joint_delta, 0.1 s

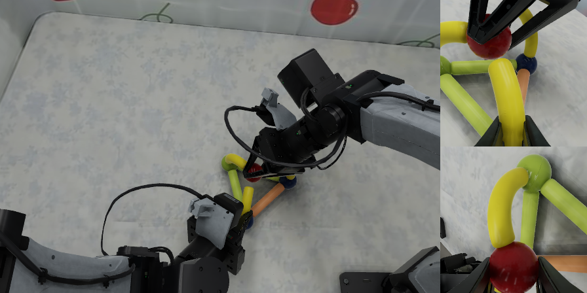R joints 34 89 57 -45 -36 23, 195 -59 93, -18 58 -79, 21 -77 -61, 35. L joints -89 96 24 40 -44 -39, 124 -35 62, 70 -60 -38, -54 -80 26, 16. Camera -20 -1 678, 41 1 -91, 1 -100 -1

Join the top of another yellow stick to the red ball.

R500500500500500500489 L499500502505502499485
